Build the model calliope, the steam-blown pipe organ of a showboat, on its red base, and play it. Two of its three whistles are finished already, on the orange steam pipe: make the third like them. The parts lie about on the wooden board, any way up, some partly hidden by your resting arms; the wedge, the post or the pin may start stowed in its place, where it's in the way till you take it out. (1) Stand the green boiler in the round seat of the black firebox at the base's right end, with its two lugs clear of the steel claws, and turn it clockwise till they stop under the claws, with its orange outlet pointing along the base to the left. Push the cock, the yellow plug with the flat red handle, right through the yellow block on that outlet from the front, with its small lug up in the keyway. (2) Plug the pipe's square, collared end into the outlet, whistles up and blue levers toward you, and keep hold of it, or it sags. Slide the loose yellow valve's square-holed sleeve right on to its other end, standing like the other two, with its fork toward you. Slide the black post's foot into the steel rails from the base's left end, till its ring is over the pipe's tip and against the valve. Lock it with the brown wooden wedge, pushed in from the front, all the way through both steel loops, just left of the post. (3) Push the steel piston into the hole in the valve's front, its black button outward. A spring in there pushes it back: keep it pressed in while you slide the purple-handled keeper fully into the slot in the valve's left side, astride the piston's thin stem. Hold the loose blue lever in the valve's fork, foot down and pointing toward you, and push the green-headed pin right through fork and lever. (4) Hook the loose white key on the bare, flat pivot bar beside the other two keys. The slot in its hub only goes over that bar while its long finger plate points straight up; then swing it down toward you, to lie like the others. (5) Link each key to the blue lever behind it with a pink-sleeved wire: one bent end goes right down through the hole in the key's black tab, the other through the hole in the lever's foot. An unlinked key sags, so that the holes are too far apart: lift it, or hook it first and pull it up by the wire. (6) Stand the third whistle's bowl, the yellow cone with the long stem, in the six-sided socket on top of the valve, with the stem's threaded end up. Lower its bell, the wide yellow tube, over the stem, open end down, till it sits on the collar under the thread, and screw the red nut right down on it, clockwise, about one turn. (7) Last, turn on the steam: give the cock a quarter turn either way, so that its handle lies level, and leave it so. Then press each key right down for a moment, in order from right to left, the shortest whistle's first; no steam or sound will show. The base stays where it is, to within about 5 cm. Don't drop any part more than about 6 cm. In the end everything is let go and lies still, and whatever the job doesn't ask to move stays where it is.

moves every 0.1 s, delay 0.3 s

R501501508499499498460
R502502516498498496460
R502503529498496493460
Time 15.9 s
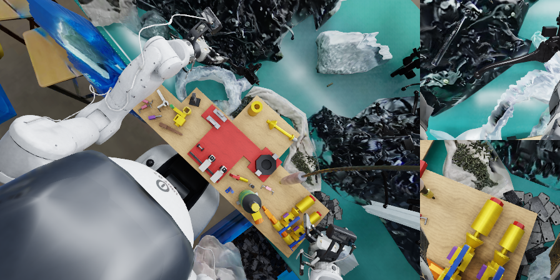C585 R599694201531560573593495465121e508680131 L508693353565559548559499419120e408683279

R504504536498495491460e512500503
R502502528499496494467e512494494
R501507524498494495481
R504511529498493493495
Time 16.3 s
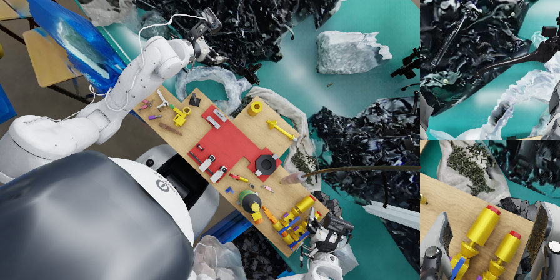C585 R600696208534560572594486468071e509681134 L508693353565559548559499419120e408683279

R505510537499492492500
R503505525500495495500e516493496
R504507524501494495500e520488491
R506514526499491493500
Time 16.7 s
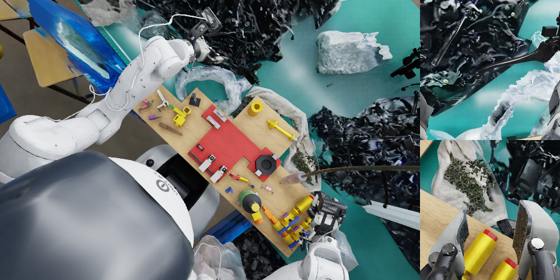C585 R602698220534559573594476476046e514680134 L508693353565559548559499419120e408683279

R506517531499490493500
R508515532501487493500e531489505
R509517532502484493500e538483504
R508514517500490495500
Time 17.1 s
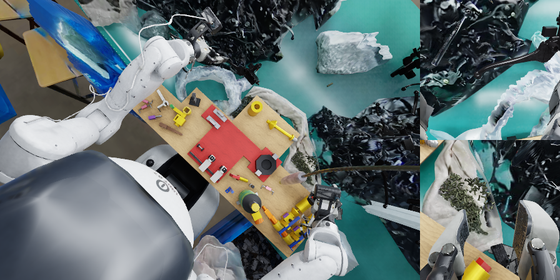C585 R604702231532555577593467485046e522678135 L508693353565559548559499419120e408683279

R506513512501489496500
R507512513502484495500e532480506
R509514507501482496500e539473506
R508512500500482495500
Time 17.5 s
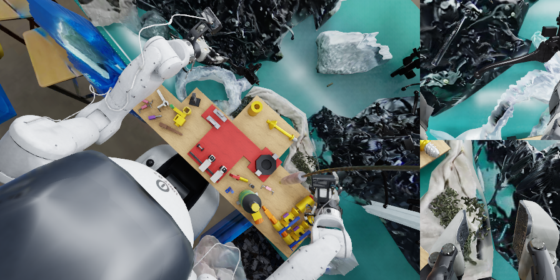C585 R607707241522551583591459501046e533673137 L508693353565559548559499419120e408683279

R505510492500482496500
R502506488500481497500
R500501479498481497500e525473507
R496497475497482497500e522472504
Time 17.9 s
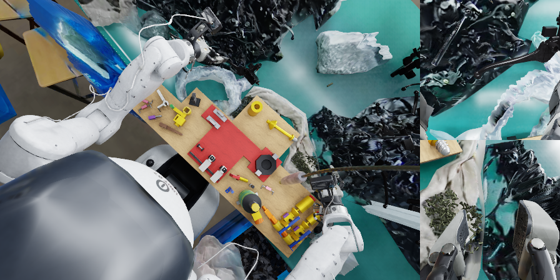C585 R608712243502547588585453523046e545665141 L508693353565559548559499419120e408683279

R492495470496484496500
R486493469495485496500
R489494475496489497500
R485492479495490498500
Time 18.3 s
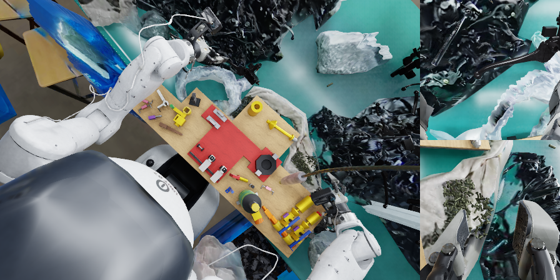C585 R606711235480549585573450546046e554656143 L508693353565559548559499419120e408683279

R479491477494490497500
R475489473493489496500
R483494483496493498500
R481494486495495498500
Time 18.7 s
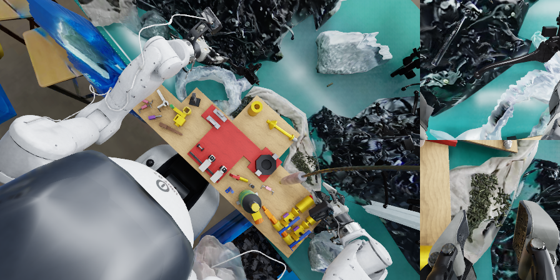C585 R600708225469555577563451560046e555649138 L508693353565559548559499419120e408683279

R474492483493494497500
R469489479492492497500
R480494487494495498500
R478494490493496498500
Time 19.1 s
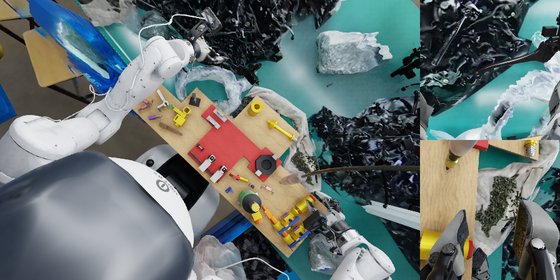C585 R592705218464563570554453570046e554640131 L508693353565559548559499419120e408683279

R471491489492495498500
R464490486490494498500
R476496490493496499500
R474496493493496499500
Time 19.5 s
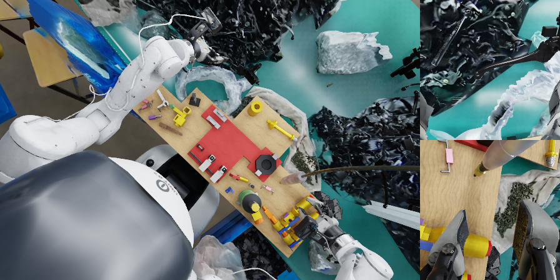C585 R583702213463570561548459577046e553628125 L508693353565559548559499419120e408683279

R468494494491496499500
R461491495489495499500
R476494497493497500500
R475494500494497500500
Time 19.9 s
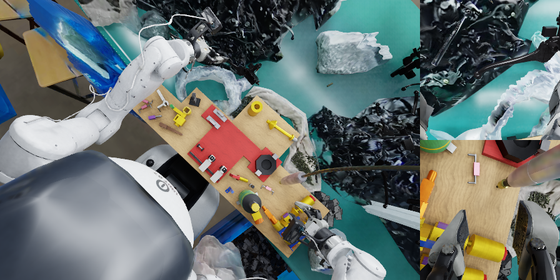C585 R572699209461577550543467584046e551616123 L508693353565559548559499419120e408683279

R470494501491497500500
R464491503490496501500
R476493504494497501500e503484508
R479497501494497501500
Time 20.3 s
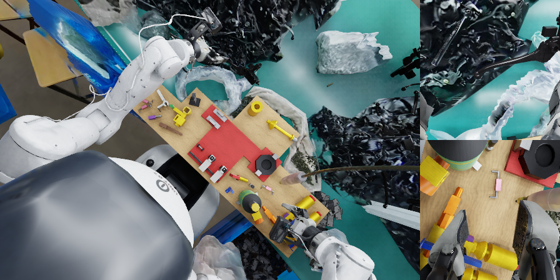C585 R561697207460583538539478589046e550610122 L508693353565559548559499419120e408683279

R479499501494498501500
R479498501494498502500
R483499501495498502500e506480517
R487499501496498501500e505480517
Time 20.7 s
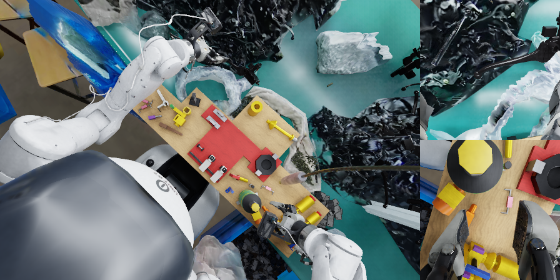C585 R551695209458586529537487592046e551604126 L508693353565559548559499419120e408683279

R489500500496498501500
R491500500497499501500
R492499501e502480517
R493499501498499500500e501474521
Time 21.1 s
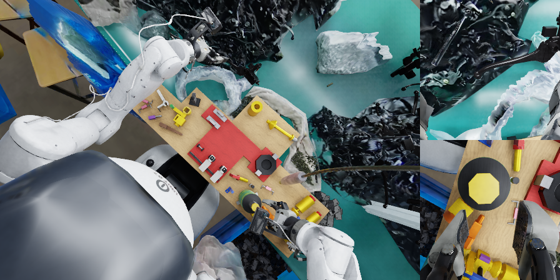C585 R545694210456587522535494593046e553597131 L508693353565559548559499419120e408683279

R493500498496498500500
R492500500497499501500
R494500500e500481519
R497500500e499483516
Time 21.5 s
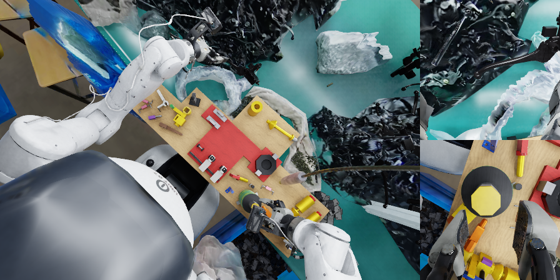C585 R542694210455587520534496594046e554591137 L508693353565559548559499419120e408683279

R499501496
R499501498
hold
hold
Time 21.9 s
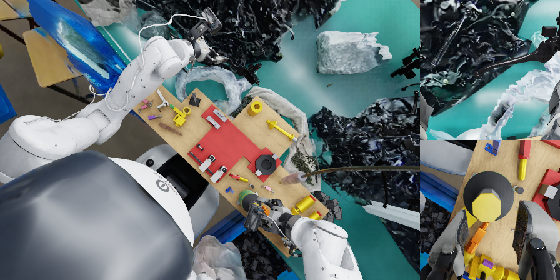C585 R541693211455587518534498594046e554586142 L508693353565559548559499419120e408683279

hold
R496506499
R494511500501500501500
R494510500e503493516
R495508501e502488521
R495508498
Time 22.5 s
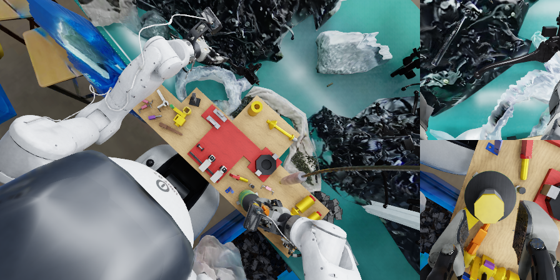C585 R540695210455587518534498594046e554586143 L508693353565559548559499419120e408683279

R495507499
R497503501
R497503501e501494513
R497504502e501493515
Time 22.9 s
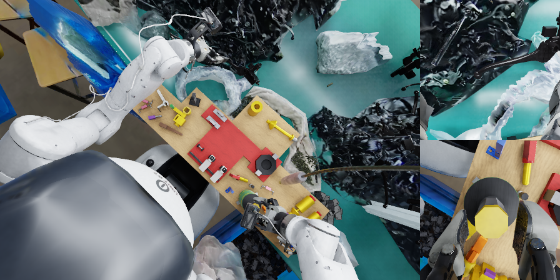C585 R539698210454587518534498594046e556584148 L508693353565559548559499419120e408683279

R496506499
R495506500
R497503501
R498501501
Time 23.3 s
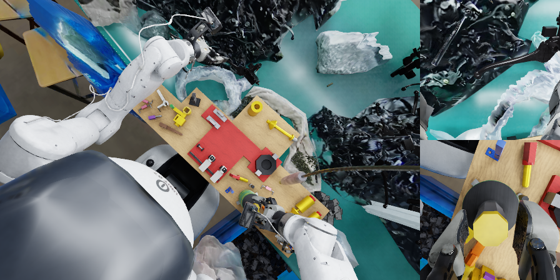C585 R538700211454587519534498594046e556583151 L508693353565559548559499419120e408683279

hold
hold
hold
R499500501500500500460
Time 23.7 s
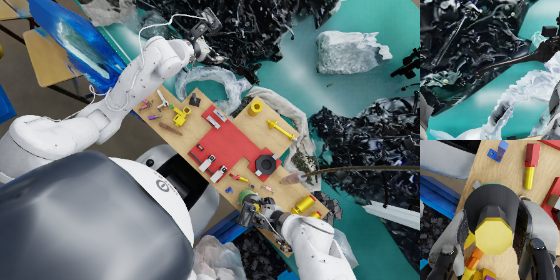C585 R537701211454587518534498594046e557584152 L508693353565559548559499419120e408683279

R500500501500500500460
R500500500500500500467
R500500500500500500472
R500500500500500500472
R500500500500500500472
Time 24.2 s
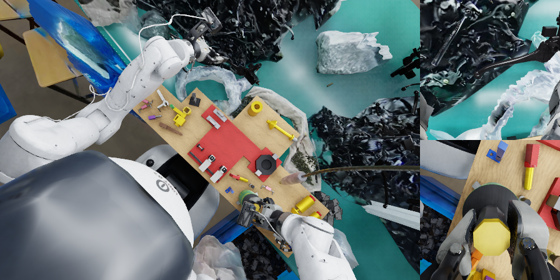C585 R537701211454587518534498594028e557584152 L508693353565559548559499419120e407683279

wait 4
R500492500 L499498501502502500490
R500485500 L498496502504504501490
R499481501 L496495503506507502493
R500481501 L495493503507509502500
R502481502499500501490e489483506 L491494502510512502500
R505481502498501502490e490482512 L488495501511514502500
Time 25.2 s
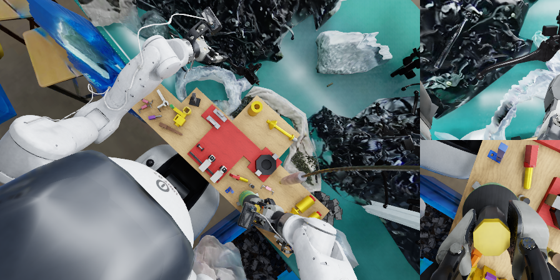C585 R537698211454587518534498594028e555581151 L508692353567558547556503417111e406682280

R509475504497502502490 L483501498510515503500
R511468507497502502490 L480503496510515502500
R508478507 L485503497506508501500
R504478512501501501490e487482516 L484504495504507501500
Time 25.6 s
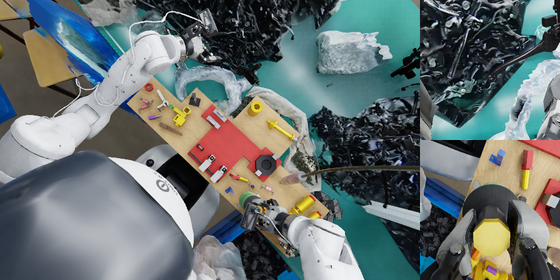C585 R537690211452586516534502594028e551575153 L505689353574553541539516409111e398680283

R498472516502501504490e484479520 L482501491505511500500
R499469517502501504490 L477503492505511501500
R494475521505501505490 L474500489503511501500
R488478528508502506490e492492511 L472496486503512501500
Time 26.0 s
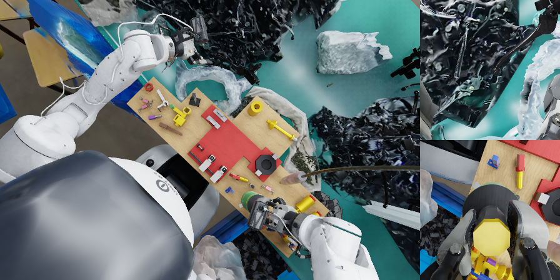C585 R539680215448584516536504593028e547570156 L499690350579550534524525406111e387677283

R485480529508503506490e492491515 L471494487503511502500
R484487527507503506490 L472490485503511503500
R480491528509503507490 L473485483503512503500
R477493528509504507490 L474482482503512502500e466468506
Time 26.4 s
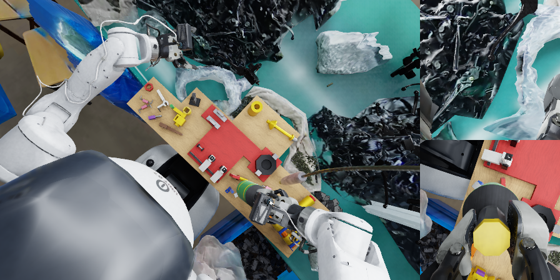C585 R535670224442578524538500592028e543566160 L489689345584550522507530405111e375672283

R477496528509504507490 L477481480503511503500e466463509
R477498528510504507490 L478482477503511506500
R476499528510504507490 L481480476503511505500
R475500528509505506490 L487482475504511505500e480465509
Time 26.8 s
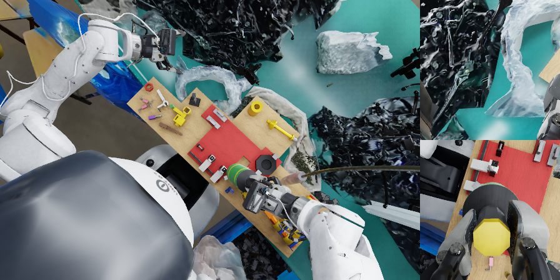C585 R528667235438569537544492589029e544566163 L479683338585551510491533406111e364663283

R475501528509505506490 L492485473504511506500e482460513
R475502527509504507490e518519506 L494488471504511508500
R475503527510504507490e521523507 L499494470503511507500
R475503528510504506490 L504499469503512507500
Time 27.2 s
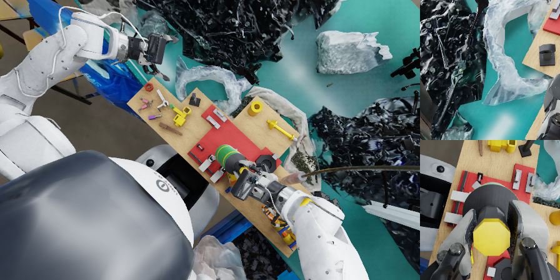C585 R520667247436558550551483584029e548570166 L473675328582557499474536410111e355650286

R475504526509504506490 L505502469502511507500e500466521
R475505527509504506490 L509506470502511507500e504458527
R474506527509503506490 L511513470502512507500
R474505526508503506490e516531521 L511516471501512507500
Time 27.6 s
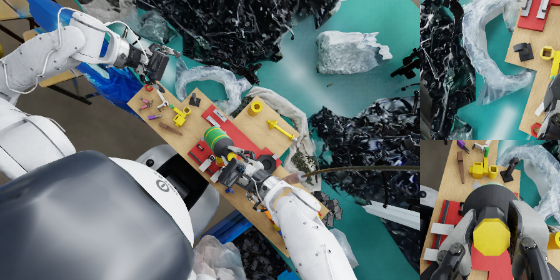C585 R511668259437546562558476577029e555578171 L473673316575565489457536417111e354639292

R475505527508503506490e514534522 L510516476501511506500
R476504528509503506490 L508516481501509506500
R477504526508502505490 L504519486502508507500
R485502515505501504490 L503513489500505505500
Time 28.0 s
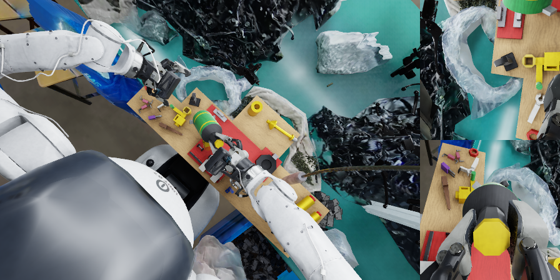C585 R502671270438534571564471571029e561588180 L478676304568570479442534426111e359619304

R487501513504500504490 L503509493500504503500
R488500515504500504490 L504506495500503501500
R488499515504500503490 L503506495500503501500
R490498512503500503490 L503505496
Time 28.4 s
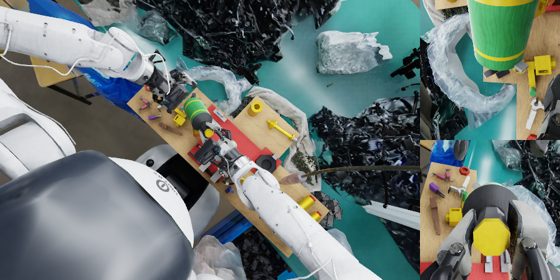C585 R495673278439524575568469566029e563598189 L480681299561575473433530432111e372596312

R492498509503500502490 L503504497500502501500
R493497508503499502490 L501502498
R494497507502499502490e501509503
R495496507e501508502
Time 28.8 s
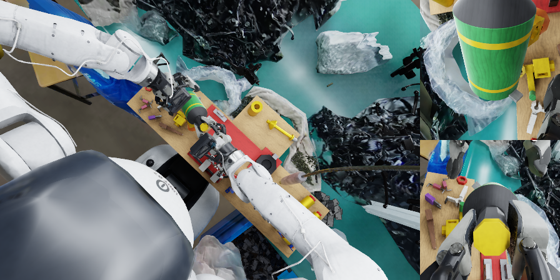C585 R491674282438519576570469564029e563603194 L482683297559575471431529434111e377594314

R496496506502499502490
R496496506502499502490
R495497506
R496496504
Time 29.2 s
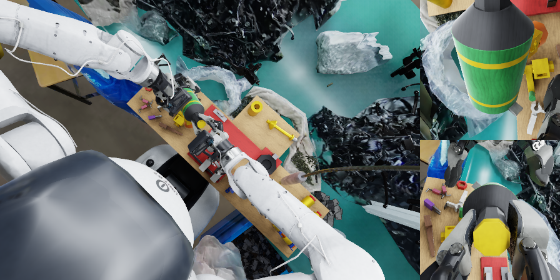C585 R489675285437517576570470564029e563606196 L482684297559576471430529435111e378593314

R499496502
R500496501
R500496501
R500496502
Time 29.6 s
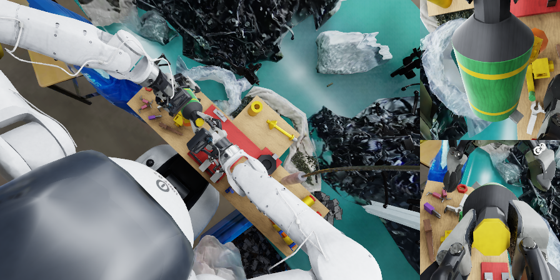C585 R488675286437516576570470565029e563607197 L482684297558576471430529435111e378593314

R500496502
R500496501
R500496501
R500496501
R500496501
R500496501
R499497501
R499498501
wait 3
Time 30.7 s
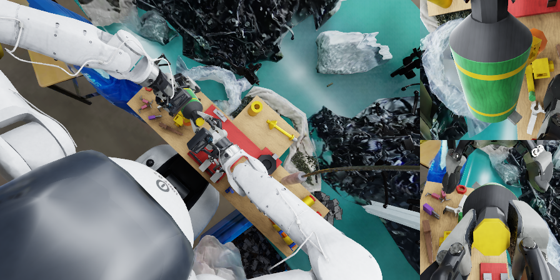C585 R488674286437515576570470565029e563607197 L482684297559576471430529435111e378593315

L505506496497500500500
L508511492495500500500
L506512493496500500500
L505510494
L505509496
L505508496499501500500
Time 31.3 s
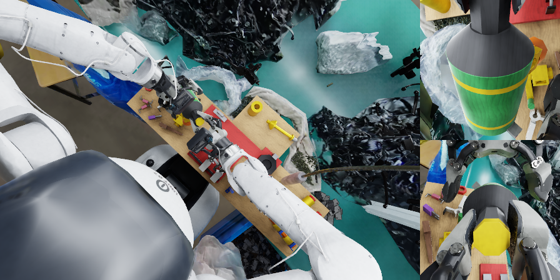C585 R488674286436515576570470565029e563607197 L484686295559574468430527433111e382593316

L503504498
L503504499
L504505498
L504506497
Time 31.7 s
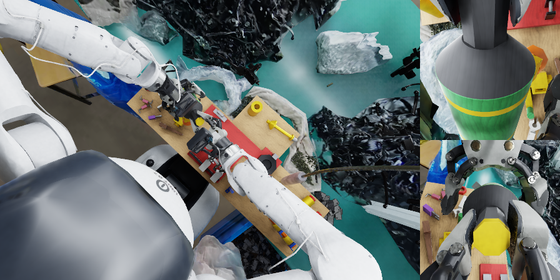C585 R488674286436515576570470565029e563607197 L486689293559573466430526433111e387593318

L504506497
L503503498
hold
hold
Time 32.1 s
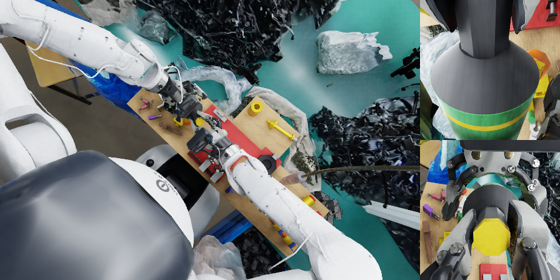C585 R488674286436515576570470565029e563607197 L487691293559573466430526434111e389593319

hold
L500500500500500500460
L500500500500500500460
L500500500500500500460
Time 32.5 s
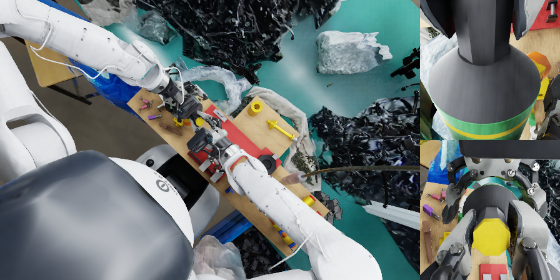C585 R488674286436515576570470565029e563607197 L488691292559573466430526434111e390594319

L500500500500500500460
L500500500500500500460
L500500500500500500460
L500500500500500500460
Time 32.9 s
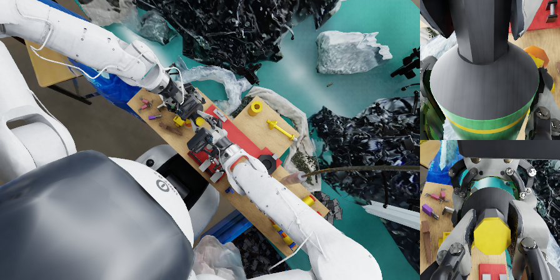C585 R488674287437515576570469564029e563607197 L488692292559573466430525434080e390594319

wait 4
R499499500500500501514
R500499500500500501512
R500499500500500500510
R502503500
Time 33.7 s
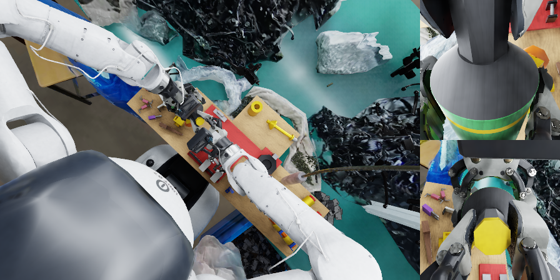C585 R488674287437515576570470564029e563607197 L488692292559573466430525433080e390594319

R502504500
R502504500
R502504500
R502504499
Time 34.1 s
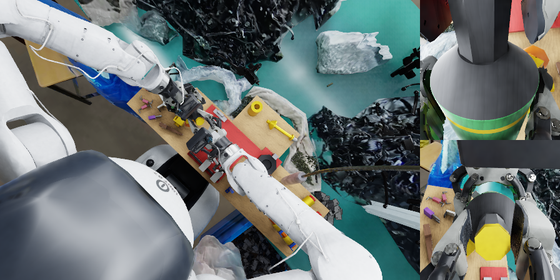C585 R488673287436514576570470565039e563607197 L488692292559573466430525434080e390593319

R502504499
R502503499
R502503500
R502503500
R502503500
R502503500
R502503500
R506502495
R509500492
R508499491
R504499494
R503499495
R503498495
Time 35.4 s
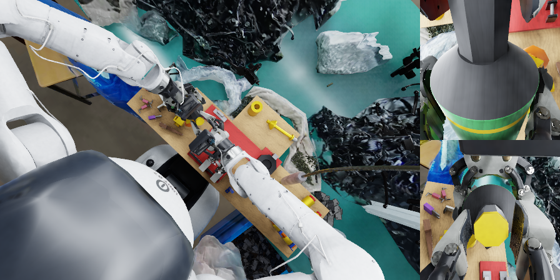C585 R490673285437514576570470564039e564606195 L488692292559573466430525434080e390593319

R504499494
R504499494
R504499494
R504499495
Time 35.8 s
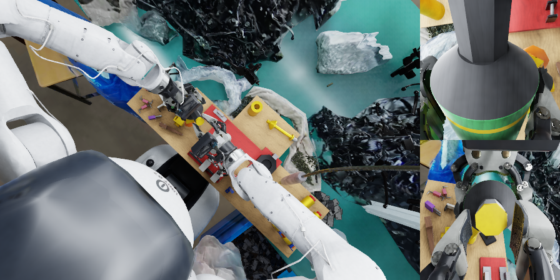C585 R491673283437514576570470564039e564605193 L488692292559573466430525434080e390594319

R502499497
hold
hold
hold
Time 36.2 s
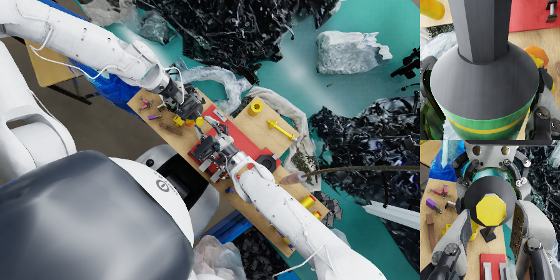C585 R493673281437514576570470564039e565605191 L488692292559573466430525434080e390594319

hold
R502497498499501503506 L498499504501501498490
R505495497498502505506 L495498508502502496490
R509491496497504508500 L493498511503503493490
R511488496496504511500 L493498511504504491490
R513485494494505514500 L496500509505505489490
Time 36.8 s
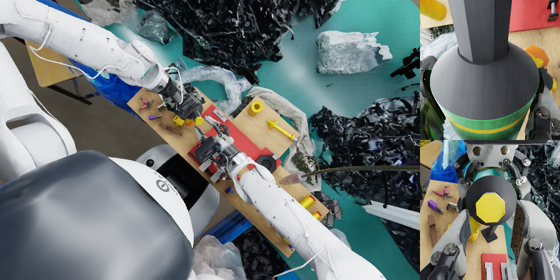C585 R493672281437514576571472564042e565605189 L487691293560572466429528435080e389594319

R516483492492506516500 L498501505507507487490
R516482490492506517500 L500505498507508487490
R517483489492505517500 L501507493506508488490
R516486487492504517500 L504510488505509488490
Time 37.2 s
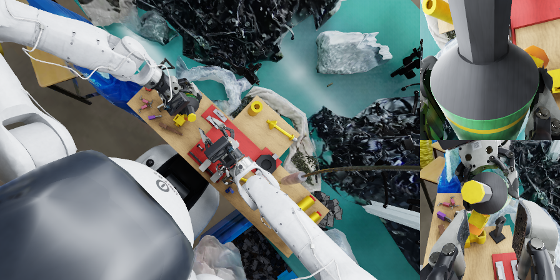C585 R498667278439509579578490561044e567605182 L485690297567566466430543443080e383598318

R517489486491504516500e501503465 L506512484505510487490
R516494481490504516500e499505462 L509516478505509487490
R517495478490504516500 L511519475505508487490
R516502473490504515500 L514517473506507487490
